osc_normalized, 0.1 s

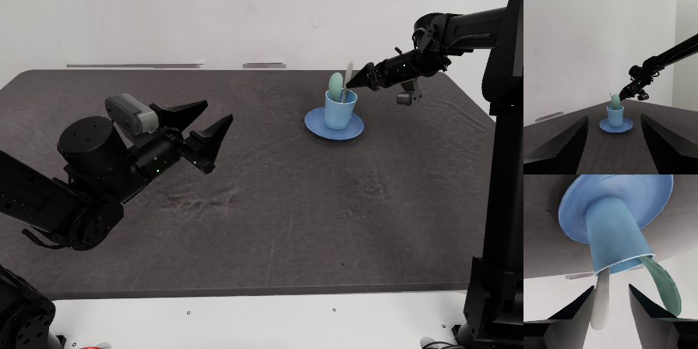R 547 -234 115, 42 71 -56, -71 64 28, 37. L 282 75 194, 68 -71 18, -72 -70 -1, 58. Camera -157 16 470, 73 -4 -68, -3 -100 2

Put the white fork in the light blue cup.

[0.000, 0.000, 0.000, 0.000, 0.000, 0.000, 0.13, 0.000, 0.000, 0.000, 0.000, 0.000, 0.000, -0.33]
